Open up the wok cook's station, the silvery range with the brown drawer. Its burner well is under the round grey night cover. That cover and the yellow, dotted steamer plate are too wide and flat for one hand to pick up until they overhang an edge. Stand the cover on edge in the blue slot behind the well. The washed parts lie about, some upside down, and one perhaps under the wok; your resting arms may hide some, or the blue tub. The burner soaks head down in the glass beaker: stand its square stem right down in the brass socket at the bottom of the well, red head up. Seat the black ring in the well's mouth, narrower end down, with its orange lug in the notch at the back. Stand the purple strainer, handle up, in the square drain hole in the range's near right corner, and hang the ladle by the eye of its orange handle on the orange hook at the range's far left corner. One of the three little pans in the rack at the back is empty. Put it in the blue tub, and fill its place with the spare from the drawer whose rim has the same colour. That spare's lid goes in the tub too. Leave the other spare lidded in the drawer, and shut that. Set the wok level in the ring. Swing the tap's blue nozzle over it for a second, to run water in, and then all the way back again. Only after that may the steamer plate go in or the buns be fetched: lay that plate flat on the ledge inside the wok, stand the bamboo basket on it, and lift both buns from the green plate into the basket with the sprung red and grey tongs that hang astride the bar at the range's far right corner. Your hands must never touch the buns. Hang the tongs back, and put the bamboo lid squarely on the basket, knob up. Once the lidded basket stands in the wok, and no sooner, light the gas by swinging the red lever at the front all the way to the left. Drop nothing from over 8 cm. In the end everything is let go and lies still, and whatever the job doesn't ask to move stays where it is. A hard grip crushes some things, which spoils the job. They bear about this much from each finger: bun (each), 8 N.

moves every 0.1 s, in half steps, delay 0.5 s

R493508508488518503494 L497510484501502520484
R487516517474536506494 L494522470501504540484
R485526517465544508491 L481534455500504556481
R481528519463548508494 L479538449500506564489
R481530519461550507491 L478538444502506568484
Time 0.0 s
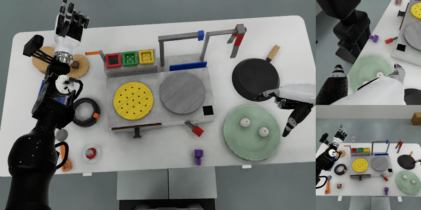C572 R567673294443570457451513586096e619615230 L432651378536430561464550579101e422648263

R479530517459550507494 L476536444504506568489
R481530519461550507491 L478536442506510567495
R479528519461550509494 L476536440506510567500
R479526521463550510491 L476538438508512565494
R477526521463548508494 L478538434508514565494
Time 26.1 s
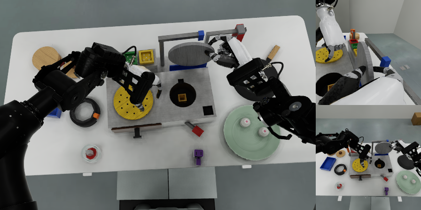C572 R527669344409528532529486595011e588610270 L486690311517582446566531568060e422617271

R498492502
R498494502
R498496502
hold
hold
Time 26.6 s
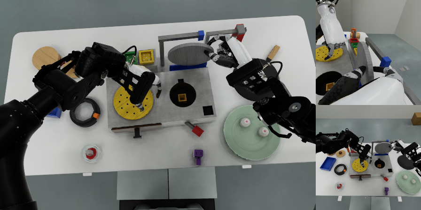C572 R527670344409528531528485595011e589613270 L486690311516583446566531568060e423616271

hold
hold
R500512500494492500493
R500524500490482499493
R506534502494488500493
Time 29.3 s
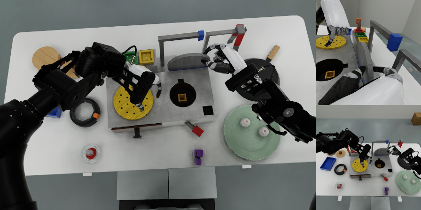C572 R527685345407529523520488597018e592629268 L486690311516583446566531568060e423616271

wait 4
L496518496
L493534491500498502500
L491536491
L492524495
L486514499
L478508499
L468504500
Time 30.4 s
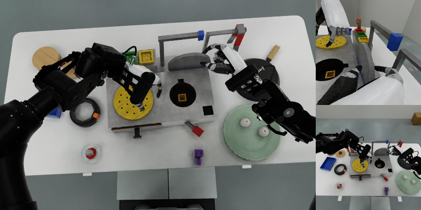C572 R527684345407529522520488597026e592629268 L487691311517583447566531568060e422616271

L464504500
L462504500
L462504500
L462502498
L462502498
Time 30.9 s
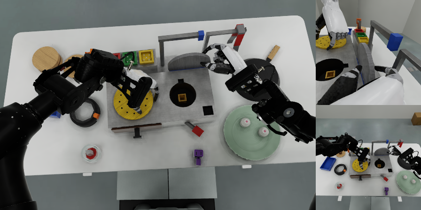C572 R527684345407529522520488597026e592629268 L483695310516583446566532568060e421618270

L462504500
L462504500
L474504498
L488502499
L496502498
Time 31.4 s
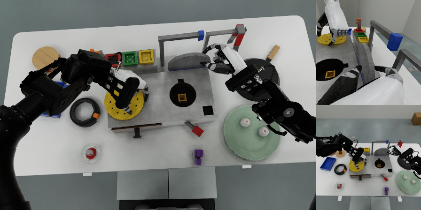C572 R527684345407529522520488597026e592629268 L476695310516583446566532568060e416617268

L496504500
L496504500
L496504500
hold
hold
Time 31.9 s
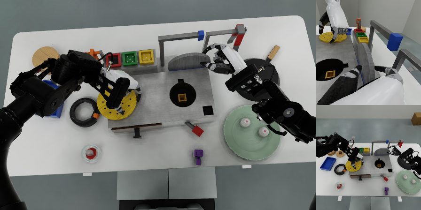C572 R527684345407529522520488597026e592628268 L470695310516583446566532569060e413616267

hold
R512488501 L504484498
R524474502 L510464499
R527464488 L498438494509496491500
R522460469e544476467 L481426489515490479500
R514468447506494494500e549478461 L457426481520484471500
R514484433509490487500 L447428477522480465500
R505508426516476473500 L452444475518482471500
R495514429526466464500 L459458481513484479500
R492522431529462460500e519490481 L479476491507492488500
R489520429529462460500e519492479 L490490497502496496500
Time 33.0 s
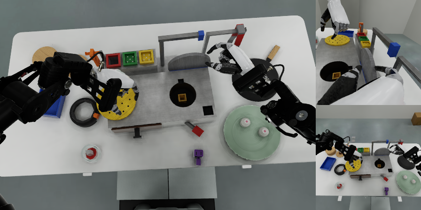C572 R530678340407529521518487597026e598624264 L469685307526584452565522572060e404612261

R501532430525466460500 L502494500
R495528429527464460500 L502494502
R488518433529460460500 L502494502
R486518431529460462500e509480487 L502494502
R484516433529460462507e515488481 L502496502
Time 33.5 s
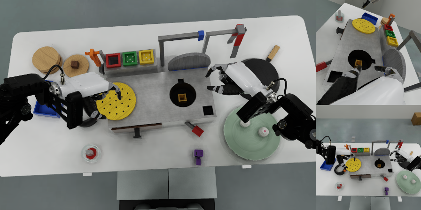C572 R529681321416553505485467593026e603618259 L461675303545582466559501581060e389609245

R495530428525466460507
R493528429527464460506
R487520429529460462500
R485522429529460460500e502494494
R483524427527462460500e500500500
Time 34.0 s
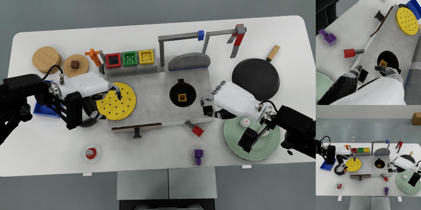C572 R527689302442581496441461570027e604612257 L461674302546582466559501581060e388609245

R491530423525464462500
R487528421525460462500
R484520435522466467500
R484516445518472473500
R490510467509484487500
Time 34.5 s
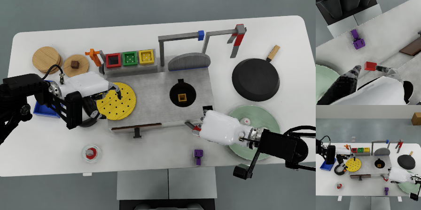C572 R525697283476597505410476536030e604608257 L461674303546582466559501581060e389609245

R493504486500492496500
Re492496505
hold
hold
hold
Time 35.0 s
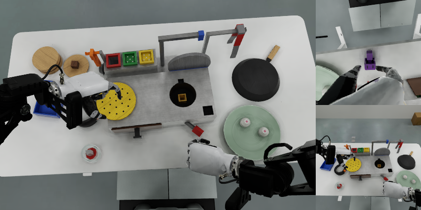C572 R524703268502598521400500508030e598608263 L461674303546582466559500581060e389609245

hold
hold
hold
R500518500
R500536502
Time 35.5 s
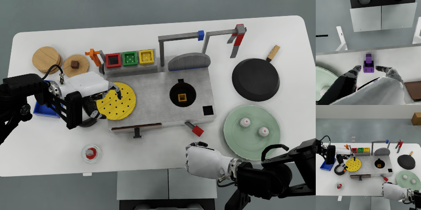C572 R523703267502598521400501506030e596608264 L461674303546582466559500581060e389609245

R502542498
R500536496
R500526494
R500518494
R500510496500500500467
R500504498500500500467
R502502498500500500490
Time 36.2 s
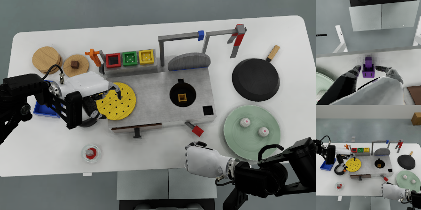C572 R523709268502598522400501506030e595613266 L461674303546582466559500581059e389609245

R502502498500500500491
R502502498500500500491e494496504
Re494496506
hold
hold
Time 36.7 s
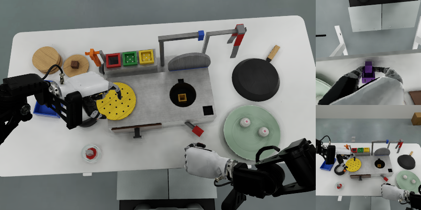C572 R523712268502598522400501506013e594616267 L461674303546582466559500581059e389609245

hold
R502474498
R502448500
R499434522487514515491
R501436540474526528491
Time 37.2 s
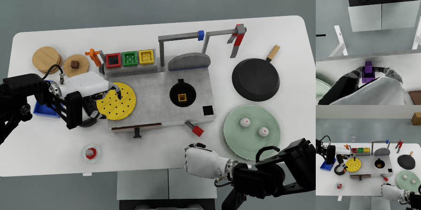C572 R523712268502597522400501506013e594614267 L461674303546582466559500581059e389609245

R510444559472534534491
R512450563470538536491
R514456561466538536491
R512458557466536536491
R512460555466536536491
R513460553466536536491e528524472
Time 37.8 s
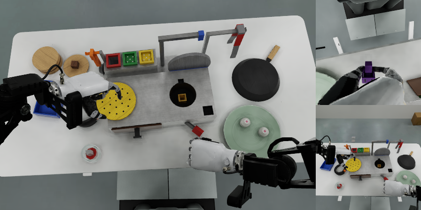C572 R524701270492599506402491517013e599606261 L461674303546582466559500581059e389609245

R513462551466536536491e528530474
R519472543462538536491
R517476545462536536491
R515480547462536536491
R513494545462536534491
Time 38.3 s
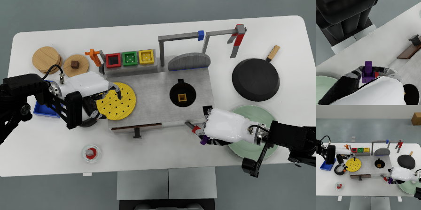C572 R525690283458589481420473553013e606606253 L461674303546582466559500581059e389609245

R509504541462534534491
R509518541462534536491e504560498
R509530541462534536491e504570494
R512544529460530531491
R506540524466526528491
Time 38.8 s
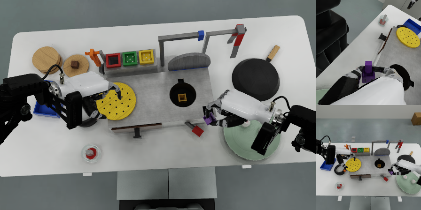C572 R529681295425561475452476584013e610614250 L461674303546582466559500581059e389609245

R501520514483514515491
R498510500494504504491e502516494
Re505506492
R500504498
hold
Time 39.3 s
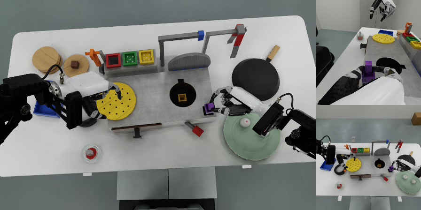C572 R531685306405526486484496599013e611626250 L461674303546582466559500581059e389609245

hold
hold
hold
R500508498502498498491
R500518496504498496491
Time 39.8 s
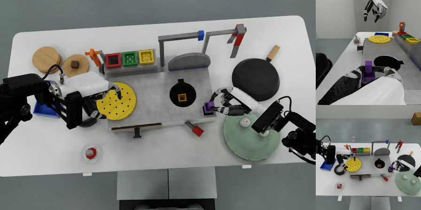C572 R531687307403522489489501599013e610630249 L461674303546582466559500581059e389609245

R502524496
R502524496e501530488
R502522498e501532484
R504532494
R504532494
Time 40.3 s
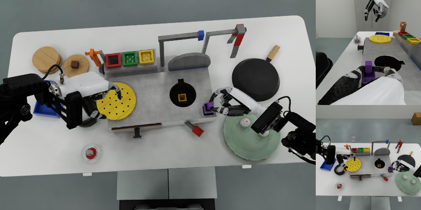C572 R531688307403523488488500599013e610630249 L461674303546582466559500581059e389609245

R504536494494502498490
R506536494494502496490
R507534492492502493490e501516490
R507534492492502493490e501514490
R509536491492502493491
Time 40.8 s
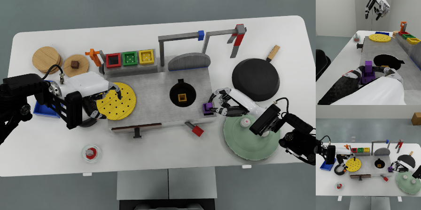C572 R531690307403522488487496599013e610635248 L461674303546582466559500581059e389609245

R509534491492500493491
R509534491492500493491
R509534491490500493491
R509534491490502493491
R509534491493502491491
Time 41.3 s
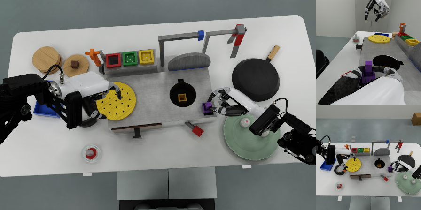C572 R530690308403521489488495599013e610637247 L461674303546582466559500581059e389609245

R509534491493502491491
R509534491490500493491
R509534491490500493491
R509534491492500493491
R509534491493502491491
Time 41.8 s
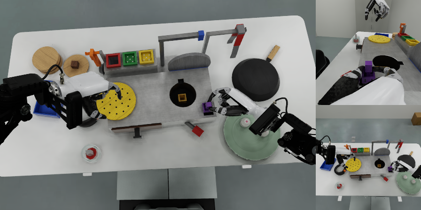C572 R530690308403520489487495599013e610637247 L461674303546582466559500581059e389609245

R509534491493502491491
R507522490492502493491
R507508490492500493491
R509496491492500493491
R506482494494500496491
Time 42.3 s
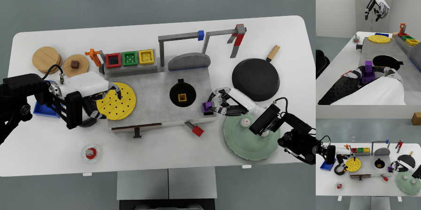C572 R530690308403520489487495599013e610637247 L461674303546582466559500581059e389609245

R504482500e511494485
R502490502e507504486
R504508494
R502504496
hold
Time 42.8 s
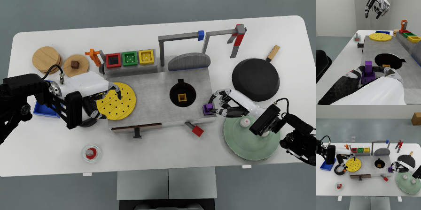C572 R531689306403523488488499599013e611635246 L461674303546582466559500581059e389609245

hold
hold
R500512498502502502491
R500522498504502504491
R500532498
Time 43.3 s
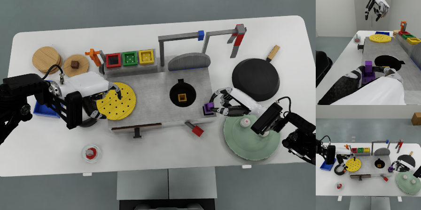C572 R531688307403523488488500599013e612635244 L461674303546582466559500581059e389609245

R500530498
R500526498e495530490
R500522500e497530486
R502520498
R502512498
R500504500
hold
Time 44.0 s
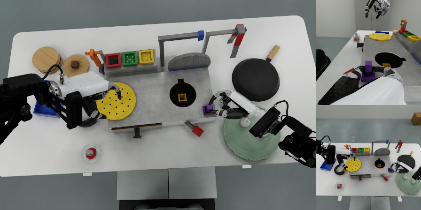C572 R531692306403522489488497599013e611639245 L461674303546582466559500581059e389609245

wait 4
R502502500500502500526
R500502500500502500526
R500500500500500500518
R500498498500500500506
R500498500
hold
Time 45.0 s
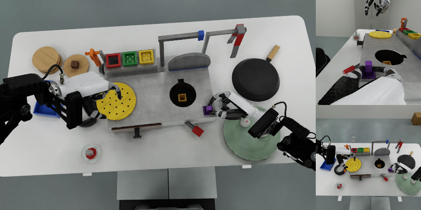C572 R531694306403522490489498599014e610642243 L461674303546582466559500581059e389609245

hold
hold
hold
hold
hold
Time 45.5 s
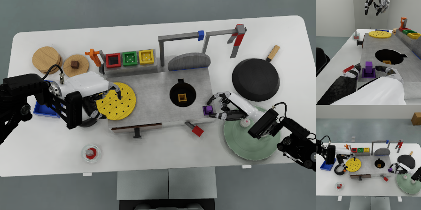C572 R531695306403522490489498599030e611641243 L461674303546582466559500581059e388609244

R500476500 L489510485500488496500
R500450500 L476522472500476494500
R522438501507496486500 L453540449497460492486
R544444499512494471500 L442550434497448490486
R574446501517492453500 L435556422495442488489
R590448500522490441500 L433558417493438486495
R600444505524492435500 L433558419493440488491
R598444502524492435500 L437558420493444489494
R596440504524490437500 L452548435495456492500
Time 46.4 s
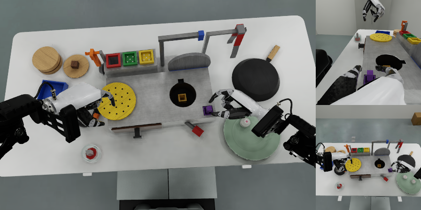C572 R533687305405528489487497599030e614634240 L456678297556580478541496591049e383609235

R594442504524490437500 L463540445495466492500
R592444502524490437500 L482522469496482496500
R590444500524490439500 L497510484496496498500
R574454501519494451500 L502502496
R558462500514494463500
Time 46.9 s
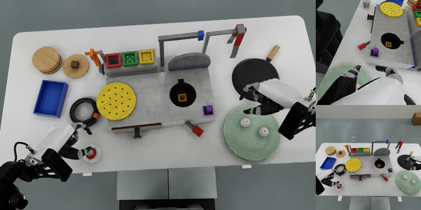C572 R554676304433574489474491596030e619613228 L442690281568572509491495600034e379607218

R530480500507496480500
R508490501502500494500
hold
hold
hold
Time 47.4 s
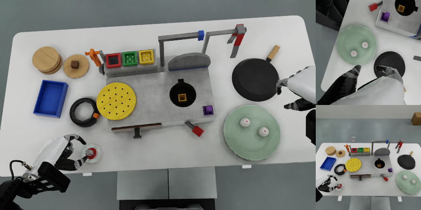C572 R575665303479598500460491591030e619604217 L438694276569571516481497598034e378608217

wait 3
L500518500498498502500
L500536498
L502540496
L504534496498500500500
L504522498
L500518496
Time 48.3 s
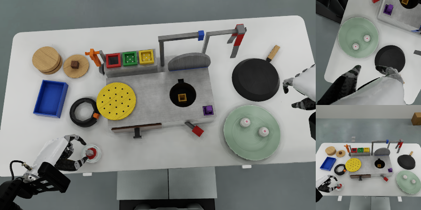C572 R577663303484599502459491591030e619604215 L438695275569571516480498598034e378609217

L500508500500500500468
L500502500500500500468
L502500500500500500491
L500498502500500500491
L500498502500500500490
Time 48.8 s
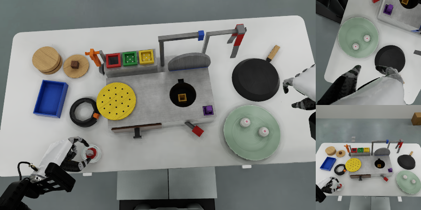C572 R577663303484599502459491591030e619604215 L438702275569571516479499598034e378615220

hold
hold
hold
hold
R476500502497500512500 L500484500
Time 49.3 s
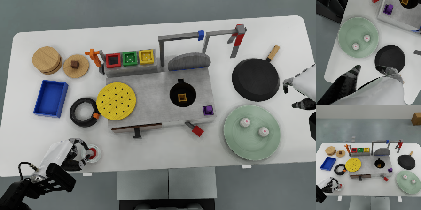C572 R577663303484599502459491591030e619604215 L438703275569571515479499598013e378616220

R452500503494498524500 L500470500
R420500505491496540509 L498462502
R397502505489498551509 L498462504
R383504506486496557507 L498454504
R379506506486496559500 L498446502
R375506506486494561500 L505436510503496490490
R373506504484494561500 L511430519501494480490
R371508504484494561509 L528444530501492460490
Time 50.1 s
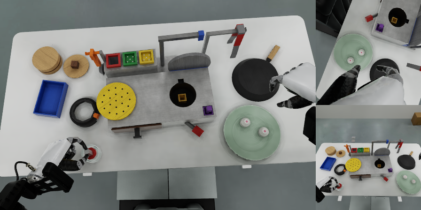C572 R565661304463593498461486591034e619606220 L439697275569571515479500598013e378611217

R370508501484494563509 L539458541502490446490
R370510501482494563506 L547470543500490442490
R368510501484494563500 L551472541498490440490
R370506501486494561509 L552474539498490438490
R372506498484494559509 L552474539498490438490e500576534
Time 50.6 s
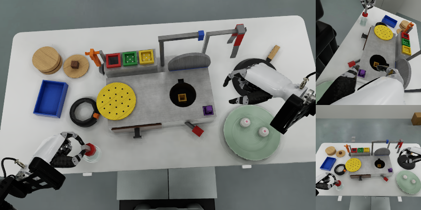C572 R535660307420559488469476592038e617616234 L441683277576562517476503597013e379604211

R396506497487494547506 L554474538498490440490e504586526
R418506497490494535500 L552480535494488437490
R456504499495498518500e458558495 L554478536494488437490
R482502497498500506500e483536485 L556474538498488438490
R498510496 L556472538498490436490e539616511
